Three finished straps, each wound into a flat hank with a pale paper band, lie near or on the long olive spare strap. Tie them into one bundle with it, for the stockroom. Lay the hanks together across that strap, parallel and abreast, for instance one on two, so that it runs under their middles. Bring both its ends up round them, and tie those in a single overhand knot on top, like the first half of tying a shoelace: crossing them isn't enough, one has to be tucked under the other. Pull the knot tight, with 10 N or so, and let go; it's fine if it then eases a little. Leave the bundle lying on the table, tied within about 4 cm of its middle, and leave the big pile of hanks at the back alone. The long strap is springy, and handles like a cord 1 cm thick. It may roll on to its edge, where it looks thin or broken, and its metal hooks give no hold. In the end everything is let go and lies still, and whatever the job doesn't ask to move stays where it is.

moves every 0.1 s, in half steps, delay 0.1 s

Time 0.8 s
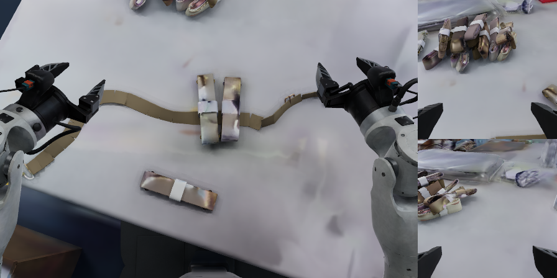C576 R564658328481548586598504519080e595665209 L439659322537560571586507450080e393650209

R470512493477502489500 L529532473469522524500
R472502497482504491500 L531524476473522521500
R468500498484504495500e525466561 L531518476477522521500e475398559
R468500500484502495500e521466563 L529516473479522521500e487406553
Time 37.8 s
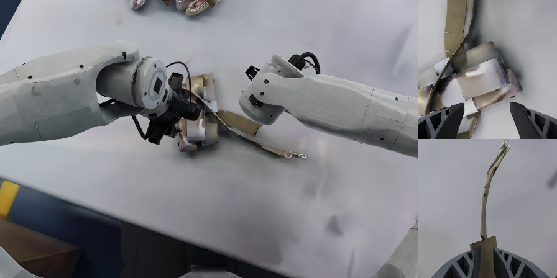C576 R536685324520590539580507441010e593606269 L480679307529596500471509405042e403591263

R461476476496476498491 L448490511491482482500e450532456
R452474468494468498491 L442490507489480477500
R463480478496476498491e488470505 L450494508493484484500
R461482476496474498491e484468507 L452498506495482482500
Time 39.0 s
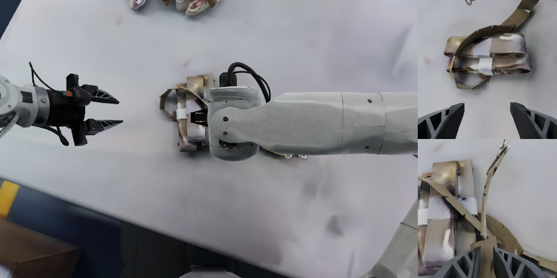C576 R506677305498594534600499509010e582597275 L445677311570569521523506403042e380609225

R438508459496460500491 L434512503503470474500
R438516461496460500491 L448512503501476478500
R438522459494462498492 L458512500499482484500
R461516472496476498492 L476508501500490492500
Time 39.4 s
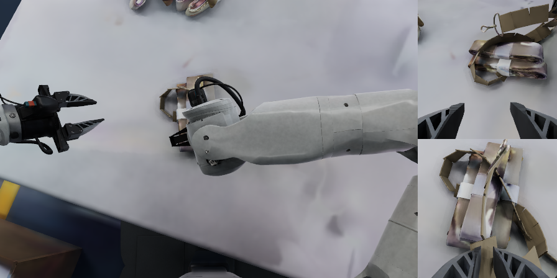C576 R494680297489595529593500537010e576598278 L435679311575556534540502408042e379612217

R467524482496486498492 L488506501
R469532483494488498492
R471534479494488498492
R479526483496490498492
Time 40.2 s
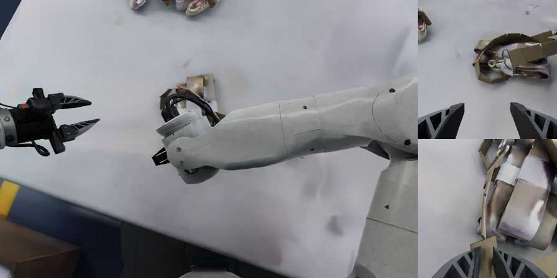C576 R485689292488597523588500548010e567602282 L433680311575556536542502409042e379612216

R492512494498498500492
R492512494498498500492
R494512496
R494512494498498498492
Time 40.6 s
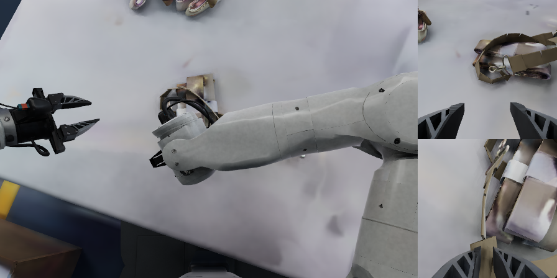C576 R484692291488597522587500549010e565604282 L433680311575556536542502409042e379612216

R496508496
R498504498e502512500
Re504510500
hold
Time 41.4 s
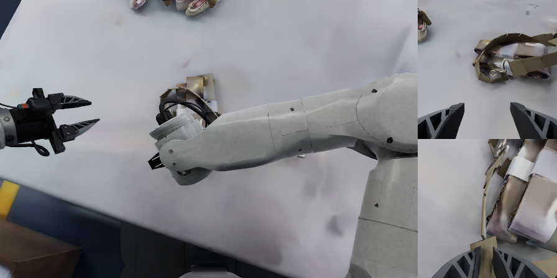C576 R483693293488597522588500548010e563606283 L433680311575556536542502409042e379612216

R486528545506514504492
R484530543506512502492
R486532543508514502492
R484534539508514504492
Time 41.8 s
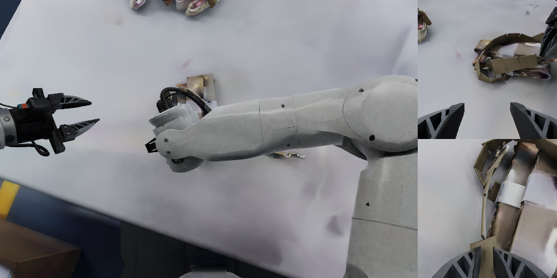C576 R480698303488595529592499538010e560610283 L433680311575556536542502409042e379612216

R484534539506512504492e482538501
R484532541506512502492e480538501
R484530541502514502492
R482524543500512500492
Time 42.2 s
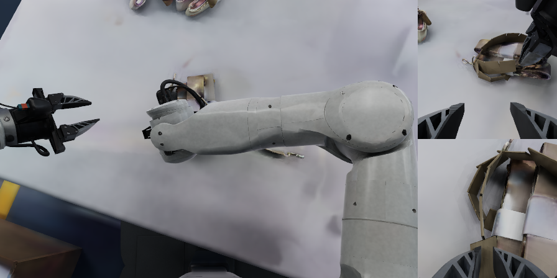C576 R477704312490593534596500529010e556616284 L433680311575556536542502409042e379612216

R485514527
R487512521
R489514525496502500492
R493512528
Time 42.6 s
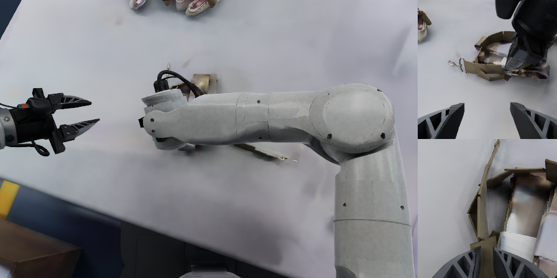C576 R475707319491594534597500526010e552618284 L433680311575556536542502409042e379612216

R493508514
R492506510498502500492
R493506512
R495506512
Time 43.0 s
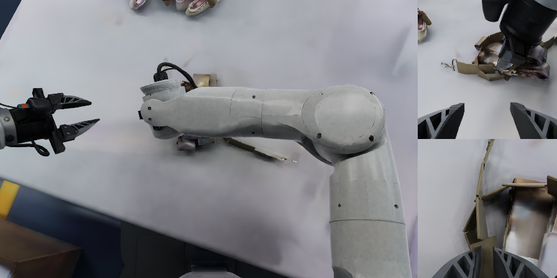C576 R475708323492594533597500524009e550619284 L433680311575556536542502409042e379612216

R494506508
R494506510498500500492
R494506510
R494506510e492514498
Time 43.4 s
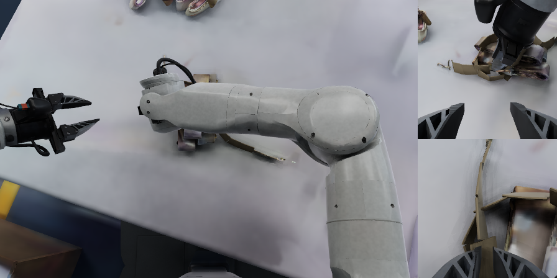C576 R474709325492594532597500524009e549620284 L433680311575556536542502409042e379612216

R496504502e494514498
R498504498
hold
hold
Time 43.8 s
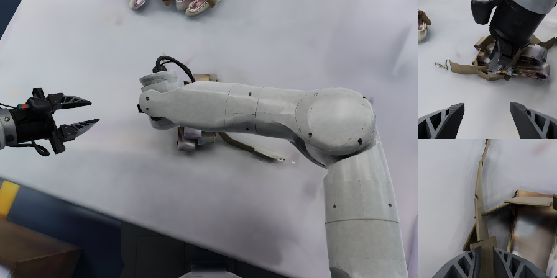C576 R474710326492594532597500524009e548621283 L433680311575556536542502409042e379612216

hold
R503488476502498500492
R506478456504496500492
R509468443504492502492
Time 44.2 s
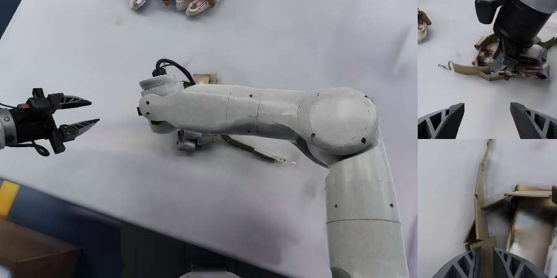C576 R474708321491594533597500525009e551620283 L433680311575556536542502409042e379612216

R515466441504492502492
R519466439500488500492 L521506515498506508500
R521466439496486498492e538488498 L542512532497514514500
R516476463496490498492e526494497 L537506524498514510500
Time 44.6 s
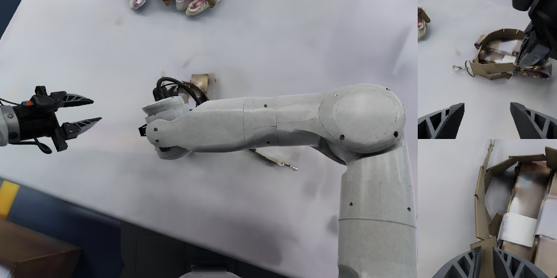C576 R477701308489594533594500533009e557617283 L437681314574560532538503407042e379611221

R512482467496492498492 L535508526499514512500
R514480459494490498492 L544514536497516516500
R514476455494488498492 L556514541497520518500
R514478463496490498492 L554514541497518518500
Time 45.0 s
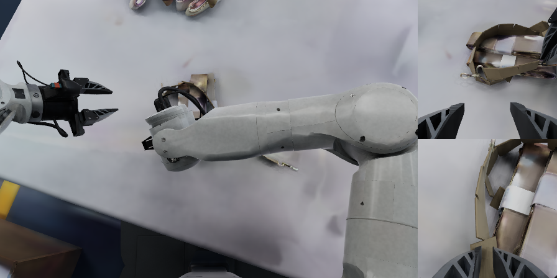C576 R479698300488595528592500540009e561615283 L446683321570567522527504404042e383607236

R512480465496490498492 L554514543497520518500
R512482467496492498492 L554514541497520518500
R507488482 L552514541497518518495e548502578
R502494496e498478500 L546514536497516516495e547506568
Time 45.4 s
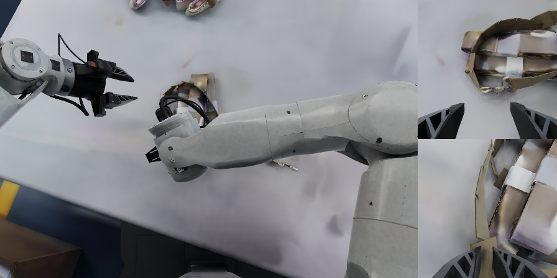C576 R481695294487596525589500545009e564612283 L456686329563577512513504401040e391605253

Re494476502 L542510532497514512500
L531510524496510510500
L521504517498506506500
L517504513498506506500
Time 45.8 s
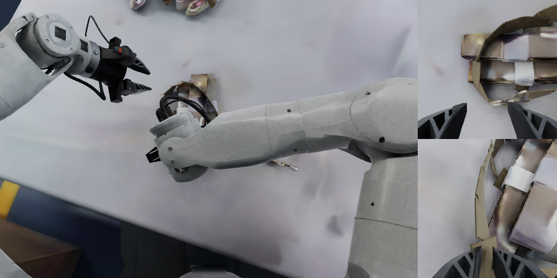C576 R481694295488596525589500545009e564610283 L463688334558581505505503400037e399605263

L517504513500506506500
L517504511500506506500
L510504508498504504500
Re496484500 L510504508498504504500
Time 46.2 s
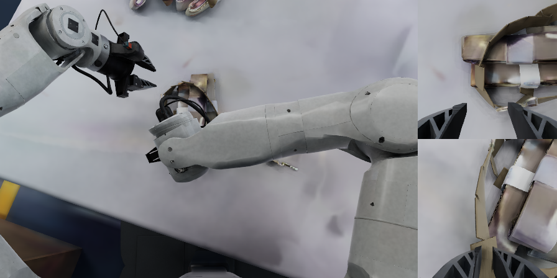C576 R481694295487596525589500545000e563609283 L466689337555583503502502400037e403605267

Re496484500 L510504508
L512504507500504504500
L510502508
L500500500500500500500
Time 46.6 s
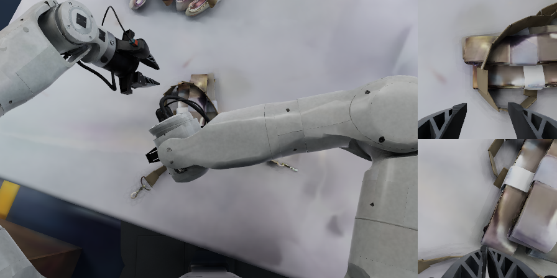C576 R481694295488596525589500545000e563608283 L468689338553584502499502400037e405605269

L500500500
hold
L506500500
hold
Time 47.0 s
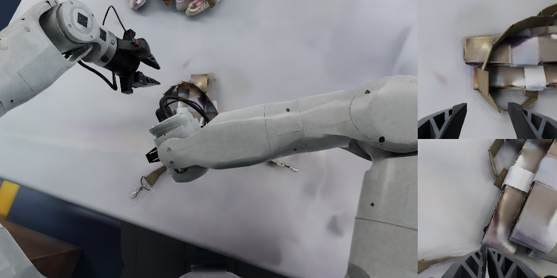C576 R481694295487596525589500545000e563608283 L468689338554584502500502400037e406605269

hold
R502500498500490498514
R504500496502478498506
R506498498502468498500
R508498498502464496500
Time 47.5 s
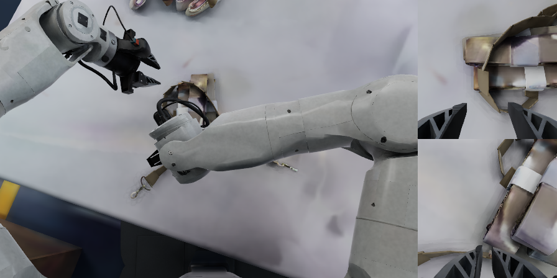C576 R481695293485596523581499558004e564607283 L468689338554584502500502400037e406605269

R508496500504464496507
R508498496504464496507
R510498498502464496507
R510498498502464496500e518504495
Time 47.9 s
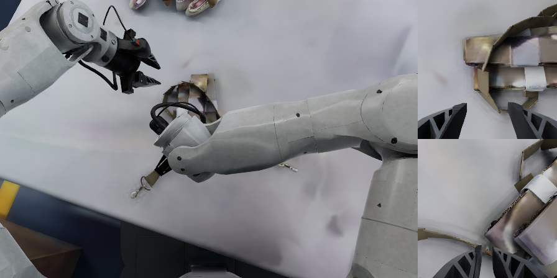C576 R482694291482596519562496579010e566605282 L468689338554584502500502400037e406605269

R510498500504464496506e516502495
R506498494502464496500
R508498496502464496506
R508498498502464496500
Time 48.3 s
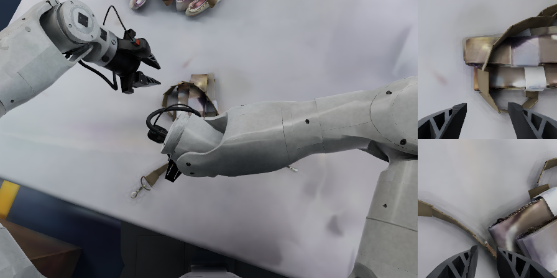C576 R484694290480597516537493593018e569604281 L468689338554584502500502400037e406605269

R508498496502464496506e502472496
R508500494502464496500e496460496
R508494502506462496506
R506494500504462496500
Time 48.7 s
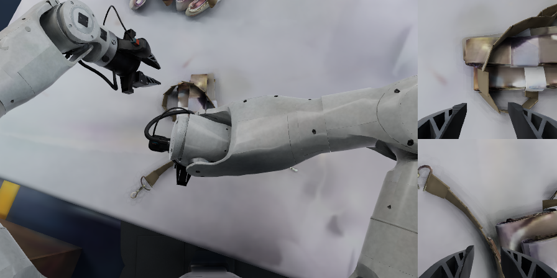C576 R485694288479597511510491599025e569599281 L468689338554584502500502400037e406605269

R508498498502462494505e484450495
R510498500504464494500e474434493
R506492508506470496500
R504492506506476498500
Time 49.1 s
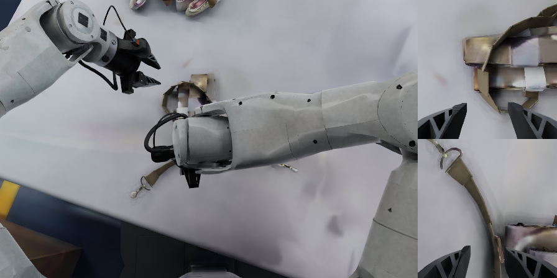C576 R486694286479598505483491598029e566592280 L468689338554584502500502400037e406605269

R502496506504488498500
R500498504e488480497
Re490486496
R500498506
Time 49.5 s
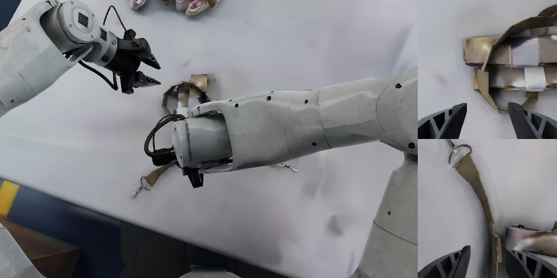C576 R486694286480598505478490597029e564588279 L468689338554584502500502400037e406605269

R500498506
R500500504
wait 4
R496524504500496500500 L514518503
R494548506500492500500 L528538509498500502500
R494564498498492498500 L538552508
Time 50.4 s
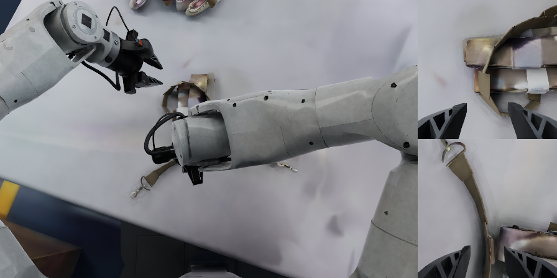C576 R486698289480598506476489596029e562590280 L471693339553585501500502400037e408607271

R490564496498494498500 L541556510498498502500
R492548496 L528544507
R492542494 L522538505
R490544496 L522540507
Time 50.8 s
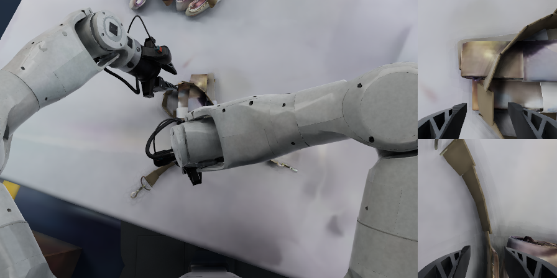C576 R484708289480598506473489596029e558596282 L478702341553585501501501400037e415612275

R492546496 L524540501
R492542494 L520536501
R494526494498498500471 L508520502498500500463e510524504
R496510494498498500471 L502506502498500500463e502514500
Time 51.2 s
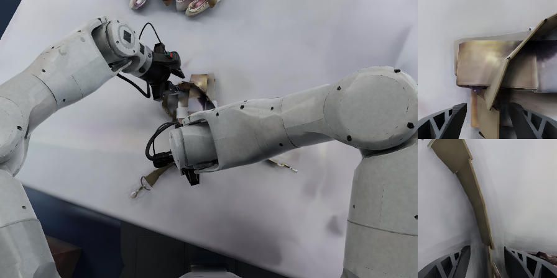C576 R483715289480598505473490596016e555601283 L482709340552585500500500400023e418616277

R500502498500500500485 L498500504500498500478
R500500498500500500489 L496500502500498500489
R500500496498500500490 L496500502500500500489
R500502494498500500490 L496500502500500500489
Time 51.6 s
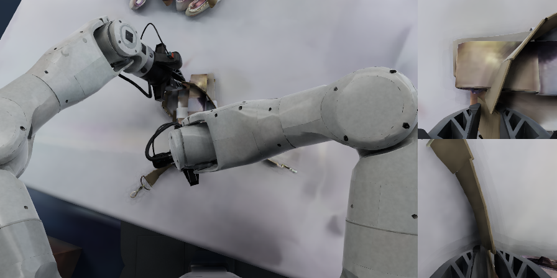C576 R483715289480598505473490596012e555601283 L482709341553585500500500400012e418617277

R500470496 L494494500500500498490
R500440494 L492488498502500494490
R498450500 L492490500
R502454504502514504490 L492488500500500494490
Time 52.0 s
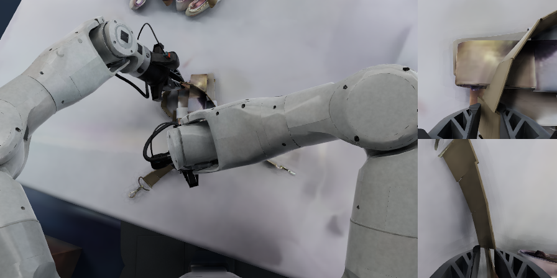C576 R482708288480598505473490596012e557597283 L481708340555584501501500400012e417617276

R506444500498530504490 L494482500500500490490
R504448502498536506490 L488482501502498490490
R504462504498538506490e524484493 L486482499502498490490
R506474498496538506490e514480493 L488484495499500488490
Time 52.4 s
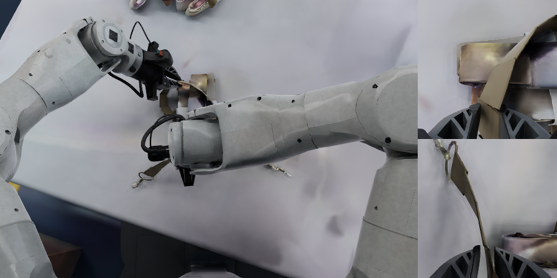C576 R483699288478597508498491600012e563595281 L479704340560580501501501400012e414617274

R506474504500536506490 L486486495499500488490
R504476504500536506490 L482492495499500488490
R504478502498536506490 L482492495499500486490
R504482500498538506490e504482494 L480496495499498486490
